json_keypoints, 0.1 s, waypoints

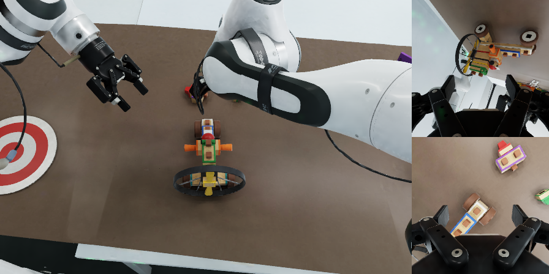R 519 58 169, 7 29 -95, 73 -67 -15, 86. L 436 224 220, -45 -68 -58, 89 -28 -36, 80. Camera -7 8 859, 49 6 -87, 10 -99 -1
{"right": {"points": [510.3, 23.0, 283.1, 480.3, 93.3, 176.3, 558.1, 22.2, 160.8]}, "left": {"points": [490.0, 306.2, 289.4, 481.0, 210.4, 202.0, 391.7, 238.5, 237.9]}}

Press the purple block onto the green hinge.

{"right": {"points": [530.8, 19.7, 267.1, 496.8, 91.6, 162.6, 582.3, 29.7, 146.7]}, "left": {"points": [490.5, 306.3, 288.8, 481.7, 210.5, 201.4, 392.5, 238.6, 237.0]}}
